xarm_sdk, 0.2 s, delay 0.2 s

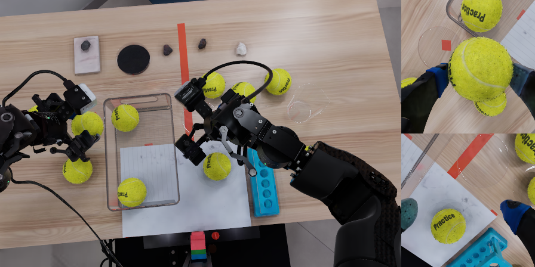R 299 -35 115, 20 23 -95, 66 -75 -5, 91. L 323 215 127, 23 -31 -92, -81 -59 0, 62. Camera 128 -10 816, 22 -2 -97, -9 -100 0
right.set_servo_cartesian([299.2, -35.2, 114.9, -177.2, -17.5, 40.6])
right.set_gripper_position(842)
left.set_servo_cartesian([323.0, 214.9, 126.5, 179.9, -22.6, -53.9])
left.set_gripper_position(573)

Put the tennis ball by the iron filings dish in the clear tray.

right.set_servo_cartesian([327.0, -73.8, 107.2, -182.1, -17.5, 43.9])
right.set_gripper_position(850)
left.set_servo_cartesian([286.0, 168.4, 135.4, 172.7, -19.6, -50.4])
left.set_gripper_position(440)
